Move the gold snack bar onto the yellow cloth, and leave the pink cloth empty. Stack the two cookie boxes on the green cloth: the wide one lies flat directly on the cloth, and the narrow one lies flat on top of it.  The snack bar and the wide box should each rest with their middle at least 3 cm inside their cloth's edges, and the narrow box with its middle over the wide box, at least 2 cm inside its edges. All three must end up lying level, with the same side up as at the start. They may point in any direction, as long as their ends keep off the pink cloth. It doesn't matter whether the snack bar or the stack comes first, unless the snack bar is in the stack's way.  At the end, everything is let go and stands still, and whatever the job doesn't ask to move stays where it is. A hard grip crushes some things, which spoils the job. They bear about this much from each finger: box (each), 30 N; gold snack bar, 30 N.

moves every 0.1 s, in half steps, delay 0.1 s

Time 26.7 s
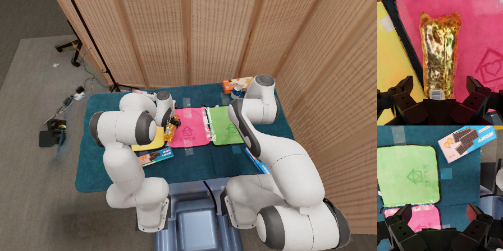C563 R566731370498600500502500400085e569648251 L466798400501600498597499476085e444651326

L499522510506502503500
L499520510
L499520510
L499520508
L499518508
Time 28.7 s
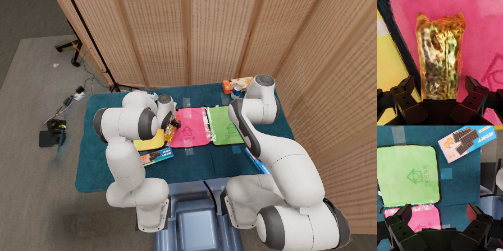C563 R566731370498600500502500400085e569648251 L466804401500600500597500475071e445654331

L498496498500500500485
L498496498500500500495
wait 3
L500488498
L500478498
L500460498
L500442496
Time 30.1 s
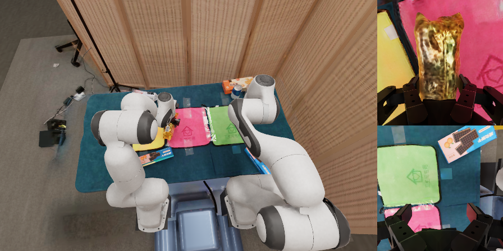C563 R566731370498600500502500400085e569648251 L466798402499600503597502476056e445651326

L499490490494500497500
L499490494
L498490498
L500494498
hold
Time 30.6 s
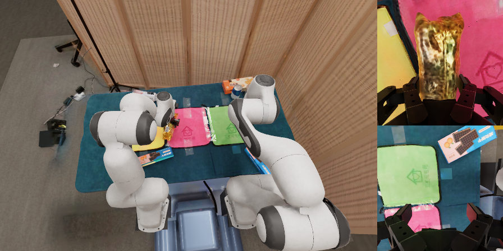C563 R566731370498600500502500400085e569648251 L466796401500600500597500476056e445650325

hold
hold
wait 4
L480500502
L458500502
L430500501
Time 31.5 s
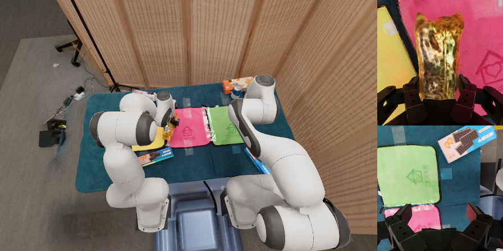C563 R566731370498600500502500400085e569648251 L465796401500600500597500476056e444650324

L407498500
L416498499
L414496499
L414494497
L424494498
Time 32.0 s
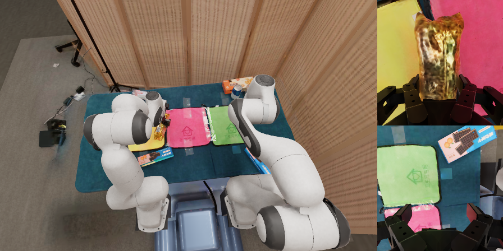C563 R566731370498600500502500400085e569648251 L449797401500600499597500476056e440649324

L418494497
L414494499
L422496500
L416498499
L416498499
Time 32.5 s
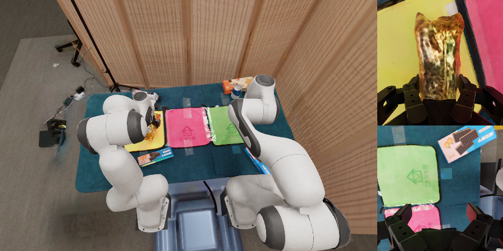C563 R566731370498600500502500400085e569648251 L433796400500600499597499476056e436649322

L430498501
L433502503
L443504506
L449506509
L463506512
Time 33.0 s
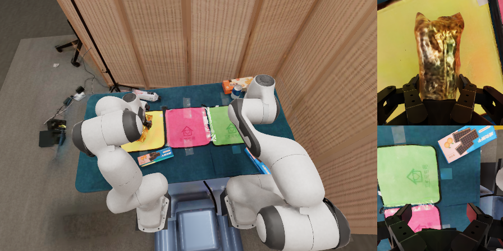C563 R566731370498600500502500400085e569648251 L421796398500600499597499476056e433649322

L474516513
L484524514
L488532515
L488534517
L488532519
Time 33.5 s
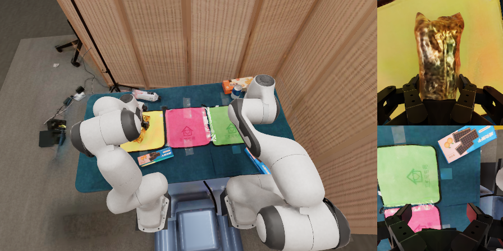C563 R566731370498600500502500400085e569648251 L419798397501600499597499476056e431650323

L488530519
L490530521
L492530521
L492526521
L492522519
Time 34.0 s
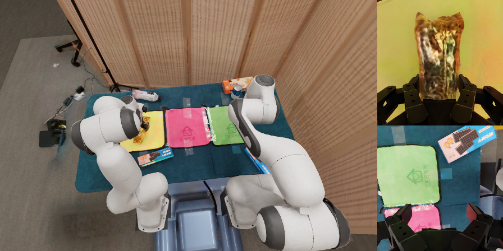C563 R566731370498600500502500400085e569648251 L418801397501600498597498477056e430651325

L492518519
L492514519
L492512519
L492512519
L492512515
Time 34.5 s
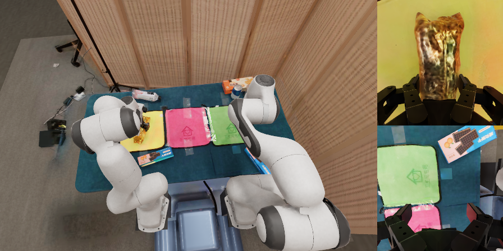C563 R566731370498600500502500400085e569648251 L418802398501600500597499477056e430652326

L495510512
L497506506
hold
hold
hold
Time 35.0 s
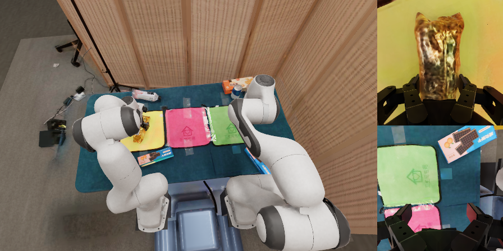C563 R566731370498600500502500400085e569648251 L417804400500600500597500475056e429653328

hold
hold
L502498498498498500529
L500498498498498500529
L500498498498498500525
L502498498498500500516
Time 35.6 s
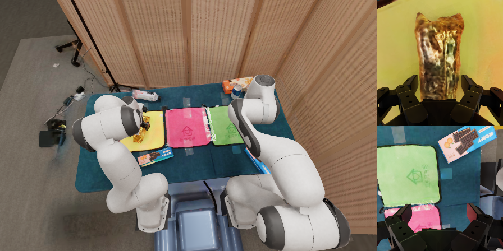C563 R566731370498600500502500400085e569648251 L417803400500600500597500476078e430653328

L502498496498500500507
L502498496
L502498496
L500498496
L500498496
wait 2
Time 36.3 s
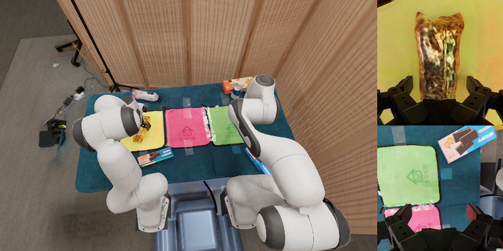C563 R566731370498600500502500400085e569648251 L417804400500600500597500476085e430653328

hold
hold
hold
L500470500
L500442500
R505504494500502500500 L502414500500504500500
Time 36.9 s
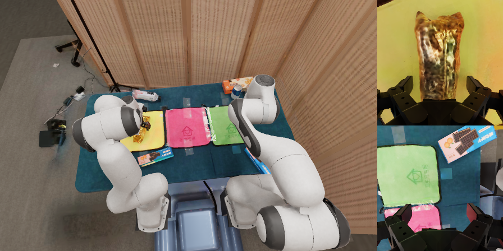C563 R566731370498600500502500400085e569648251 L417802400500600499597500476085e431652326

R509508489500506502500 L504396500502506498500
R514512485500508502500 L506392497502508498500
R520518478498512504500 L523398492503518494500
R523522472498514504500 L538406486503528492500
R523520472500514504500 L548420483501534492500
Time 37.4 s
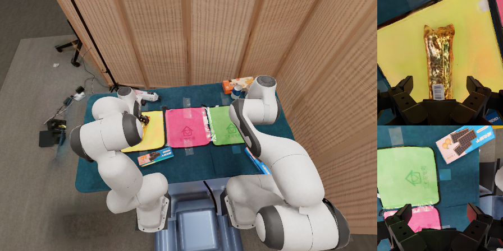C563 R568733369497600499499499400085e569648251 L419783402499600499595501469085e435646315

R524522466500516504500 L567446477501536492500
R526524464500518504500 L581466474501538492500
R526524464501518506500 L589484473501538492500
R528526463501518506500 L597496472501538490500
R528526461501520506500 L601502472501538490500
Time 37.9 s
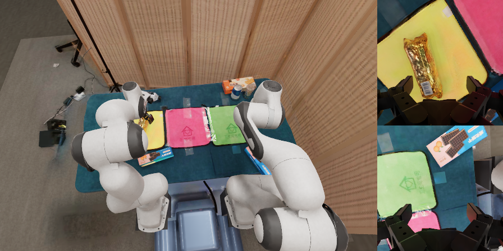C563 R573737364495600497490496401085e568650248 L432775400500600499586499448085e441642306

R528526463502520504500 L597504474501538490500
R528528461502520504500 L597506474501538492500
R530530461502520504500 L597506476503538492500
R530528463502520504500 L593506477503538492500
R530530463502520504500 L593506477503538490500
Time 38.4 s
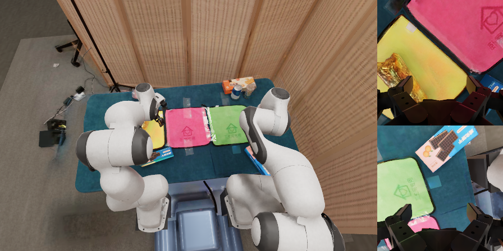C563 R578742358491600496479494402085e565652244 L450776396502600497571496430085e445642304

R532530465502520504500 L595506480503538490500
R532528465502520502500 L590506481503536490500
R534530465502520502500 L592506481503538492500
R534530465502520502500 L594508482503538492500
R534530467502520502500 L592508483503536490500
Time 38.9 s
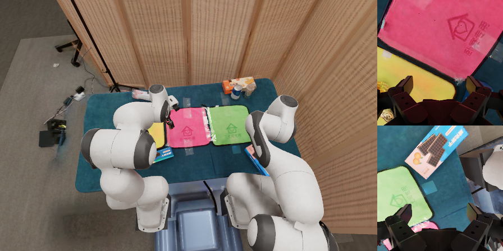C563 R583747352487599495469491405085e563654242 L467776393504600497553495415085e448642303

R534530467502520502500 L594510484503538490500
R534532467502520500500 L596510486501538490500
R533530469502520500500 L594510490501536490500
R534532467502520500500 L599512492501538488500
R534532467502520500500 L603514495501538488500
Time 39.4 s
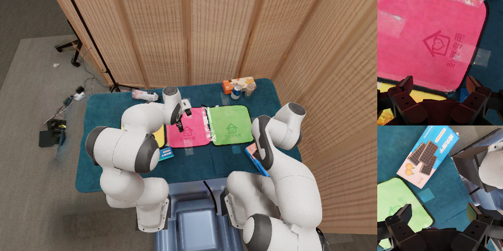C563 R589751346484599495459489410085e559655240 L484775389504600496532495405085e451642304

R533532469502520500500 L601516496499536488500
R533532469502520500500 L603518497499538488500
R534532467502520502500 L603518497499538488500
R533532469502520502500 L601518496499538488500
R534532467502520502500 L601518496499538490500
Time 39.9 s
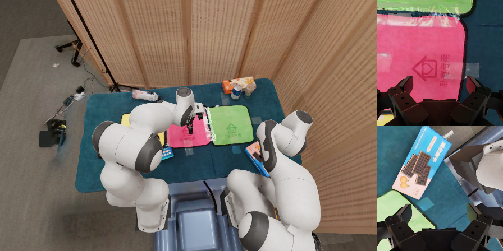C563 R594756340481598495449486415085e556656240 L502776387507600495510494401085e453643307

R534532467500520500500 L603518499499540490500
R533532469500518500500 L599518498499540492500
R533534469500518500500 L601518498499540492500
R535536469500518502500 L601520498497540492500
R535536469500518502500 L597518496497540492500
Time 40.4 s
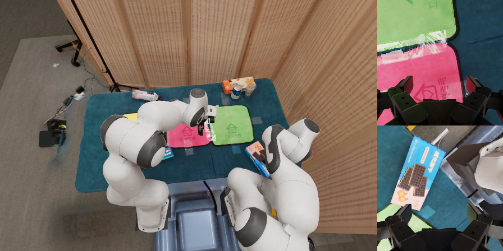C563 R599760334478598497440484421085e552655242 L519777384508599494487495401085e456645312

R536536468498518502500 L599518496497540492500
R538538468498518504500 L601518496497540494500
R536536468498516504500 L599518496497540494500
R538538466498516504500 L603518495495540493500
R538538466498516504500 L605520495495542491500
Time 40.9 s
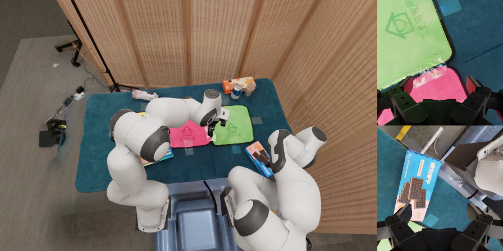C563 R605765329475597499432482429085e551653245 L536777382508599492465496406085e460649319

R536538466498516502500 L603520495495540493500
R536538466498516502500 L603520495495540493500
R538538464498516502500 L607520495495542493500
R536538466498514504500 L605518495497540492500
R536538464496514504500e532476536 L607518495497540492500
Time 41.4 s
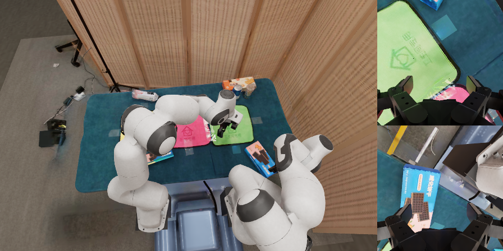C563 R610770323473596500425479438085e552650250 L553778380508599490444496417085e466655326

R538538464496514504500e536474536 L607518493495542491500
R540534464496516504500 L605518495495540493500
R544532464496516504500 L609518495495542493500
R546532463496516504500 L609520495495540493500
R546530463496516502500 L605520495495538491500
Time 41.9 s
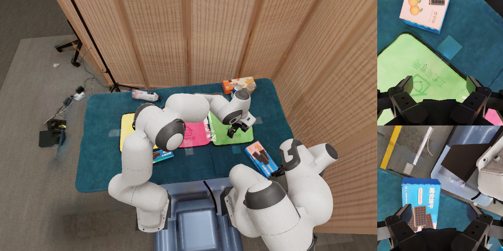C563 R614775318470595502419476446085e556647255 L570779377507599488427497432085e473662332

R537526470496510502500 L583520499495530493500
R533524471496508502500 L572518499495526493500
R531520475496506500500 L562516502495524493500
R529518477496506500500 L558514502495522493500
R528516479496506500500 L554512500497520494500
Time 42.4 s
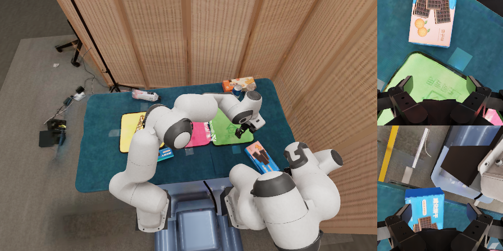C563 R618778314468595503416473452085e560645259 L581780376507599486418498443085e479669336

R526516481 L548512499496518496500
R524514482 L544512499496516496500
R522514482498502500500 L540512498496516496500
R520512484 L538512498497516494500
R520512484500504500500 L536512500496514496500
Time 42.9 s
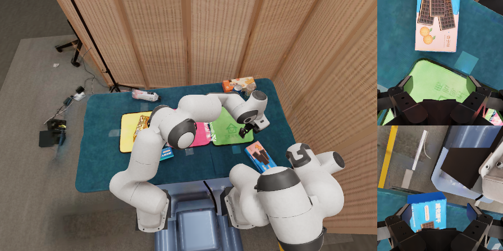C563 R620780313468595503415472455085e563644261 L587780376506599486414498449085e482672337

R520510486 L534512500494514495500
R517510488 L528510499494510495500
R517508490 L524510500496508496500
R515506492 L520510500496508496500
R513506493 L516510500496508496500
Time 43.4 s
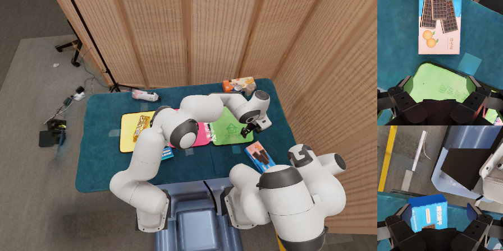C563 R621781312467594503415472456085e564643262 L589780376506599486413498451085e484674338

R513506493 L516510500496506496500
R513506493 L516510500496506496500
R511504495 L514508497496506496500
R508504497 L512506497496504496500
R504502498 L508502499
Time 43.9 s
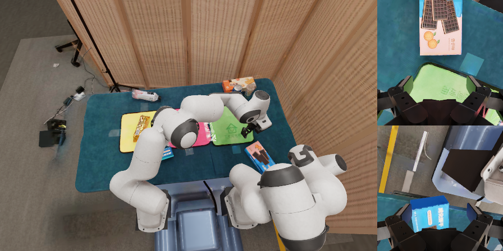C563 R622781311468595503414472456085e565643263 L590782376507599484411499454085e485676338

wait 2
L498496498
R498498504 L498498498
R498498504 L496498498
R498498504 L496498498
R498498504 L496498498
R498498504 L496498498
R498498504 L496498498
L496500498
L496500496
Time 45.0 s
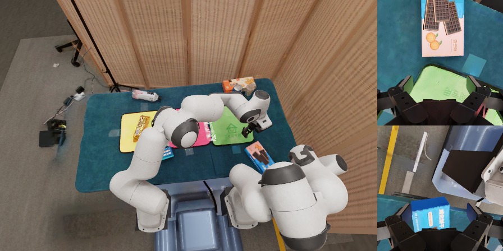C563 R623781310468595503414472456085e565643264 L591782376508598484411499454085e485676339

L496500496
L496500498
hold
hold
hold
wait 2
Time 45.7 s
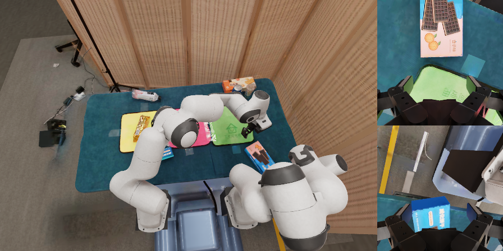C563 R623781311468595503414473456085e565643264 L591782375508598483411499454085e485676339

hold
hold
hold
hold
R493530507498498500460 L503530492502498500467
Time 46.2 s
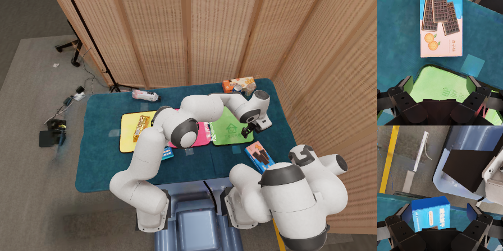C563 R623781311468595503414473456085e566643265 L591781375508598483411499454085e485676339

R488558515498498500460 L504558482502498500467
R488580517498498500460 L502580476504498500471
R493574507496498502461 L504572482504498502481
R498574496492498501470 L507570487504496502491
R507568491492498499479 L513562495504496502500
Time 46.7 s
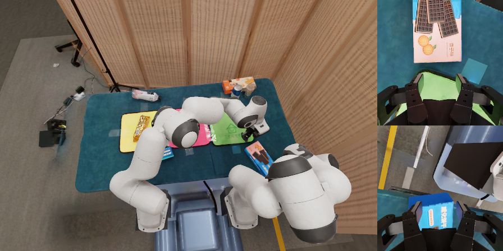C563 R619790316467594505415473455045e573641271 L590791371509598483411500455052e485677339

R509564491494498499488 L514558499506496503500
R509558489494498499500 L514554501506496503500
R511548487492496497500 L512546501506496505500
R513540487492496497500 L512540501506496505500
R515534490492496497500 L514536503506498503500
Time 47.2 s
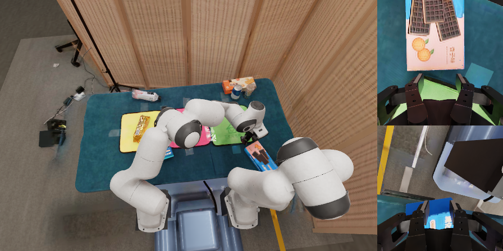C563 R618798317467594505415472455033e582641283 L590798369509598482411500454052e487680340

R515530493494498497500 L516534504508498503500
R515528493494498497500 L516534504508498503500
R515528495494498497500 L516536500506498503500
R515526495494496497500 L516534498506498503500
R513520495494496497500 L516530498506498505500
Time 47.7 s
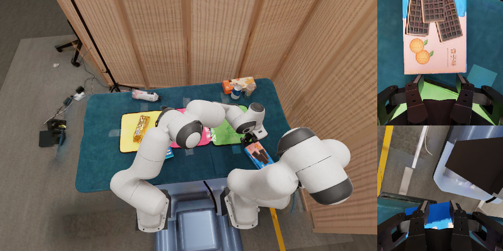C563 R618801317467594505415473456033e585641291 L591800369509598483411500454052e488682340

R513516493494496497500 L514526499506498505500
R513510495494496497500 L514522499506498505500
R515508495494496497500 L514522501506498503500
R515508495494498497500 L514522501504498502500
R515508493494498497500 L514520501
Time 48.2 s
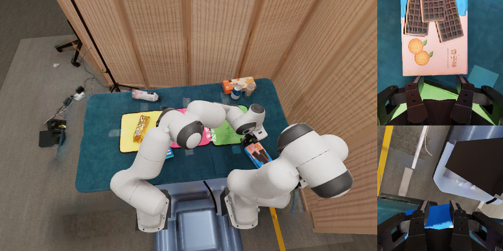C563 R617802317467594504415472455033e586642295 L591802369508598485411500454052e489683340

R515506493 L514514499
R511506495 L512510499
R508504497 L508504501
hold
L500494504
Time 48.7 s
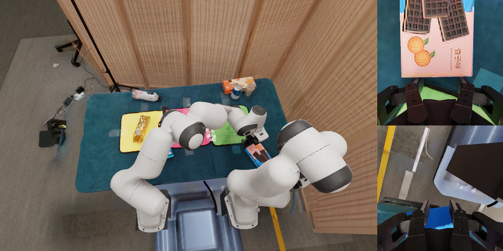C563 R619803317468595501415472455033e587642297 L593804368508599485411500454052e491685340

L498492504
L496492504
L496492504
L496494502
L494494501
L494494501
L494494499
L494496499
L494496499
L494496499
L492496499
L492498497
L492498497
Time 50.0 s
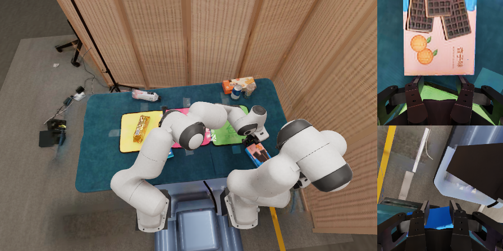C563 R620804317468595501415472455033e587642298 L593803369508599485412501453052e491685340

L494500495
L496500496
L498500496
hold
hold
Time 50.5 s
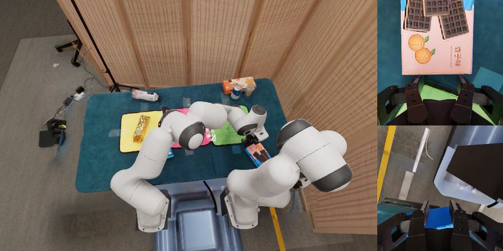C563 R619804317468595501415472455033e587642298 L593804369508599485411500454052e491685340

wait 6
R498500504 L502500496
R495500506 L503500494
R495500508 L505500490
R493500511 L505502490
R493500513 L505502488
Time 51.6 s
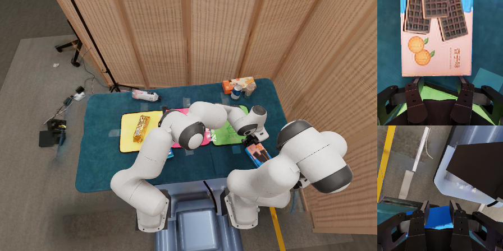C563 R619803317468595502415472455033e587642297 L593803368508599485411500454052e490684340

R492500517 L507502487
R490500519 L508502485
R490500521 L510502483
R490500521 L510502481
R490486521 L512488479
R490472523 L512474477
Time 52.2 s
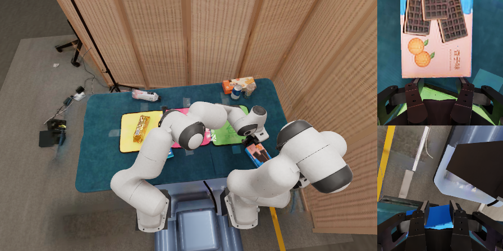C563 R619803317468595502415472455033e586642295 L593803368508599485411500454052e490684340

R490448523 L515450475
R488428523 L515430473
R488436523506504503500 L513440473
R485450525506504501500 L511460473
R486470523 L509482469
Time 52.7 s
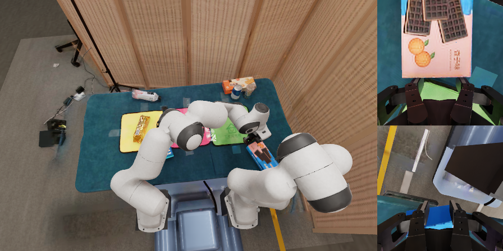C563 R619796318468595502415473455033e582641284 L594794369508599487411501454052e489680338

R484482520 L510500465
R484490516 L512506463
R486490515 L514506461
R486490515 L518504462
R489490513 L520504462
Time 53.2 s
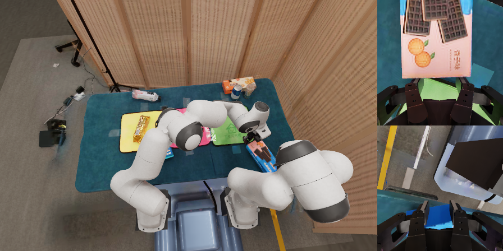C563 R619795319469595503415473455033e580641280 L592794369507599487411501454052e488679338

R489490513 L520502462
R489490513 L520502462
R489490513 L520502462
R489490513 L520502462
R478490538498496502500 L504502484496496500500
R465490563498494502500 L489502507496492500500
R454490590498490502500 L473502527496490500500
R447490607498490502500 L461500542496488500500
R449492605496490502500 L464500540496490500500
R453494606496490500500 L466498539496490498500
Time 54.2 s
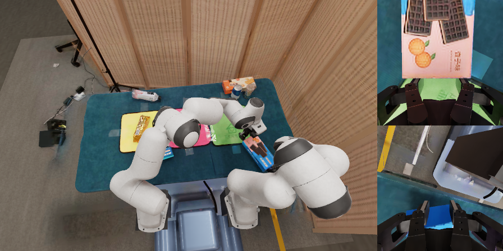C563 R612794330468595502418473450033e580640283 L585794379507599488414500448052e485678340

R455496604496490500500 L470498537496492498500
R460500598494490499500 L476498534496492496500
R457502602494490499500 L476498538496492496500
R457502604492490499500 L474498539496492496500
R459502600492490497500 L478498538496492496500
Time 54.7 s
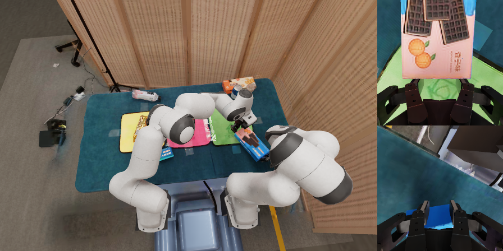C563 R605793345467594501421473445033e580640290 L574794393508599488418500443052e479678344

R459502604492490497500 L478498540496492496500
R457502606494490499500 L479498544496492496500
R462504595494490499500 L488498535498494498500
R460504598494490499500 L488498541498494498500
R455504604494490499500 L485498545498494498500
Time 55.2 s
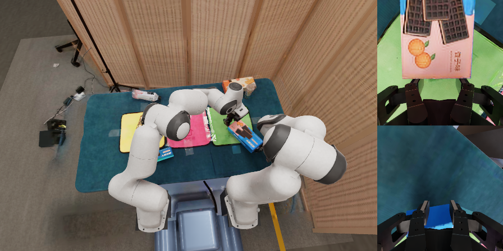C563 R599793359469595499424475440033e579641300 L565794404509599489422500437052e475677346

R461504586494492501500 L497500530
R456506590494492501500 L494502534496496498500
R454508594492492501500 L492506537496496498500
R452512598494492503500 L494512542496496496500
R449516599494494503500 L496518542494496495500
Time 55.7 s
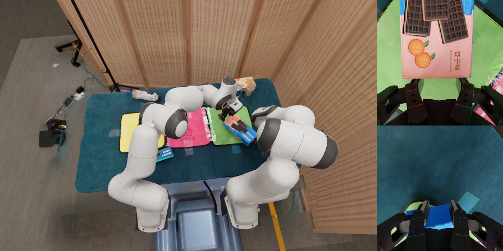C563 R595793371469595498427475436033e576643309 L557793413509599490425500433052e472678348

R457516582494496501500 L507520527494500495500
R463526567494496501500 L516532516494502495500
R466532555494498501500 L525538507494504495500
R469530549494500503500 L530538499496504496500
R471532545 L533538495496504496500
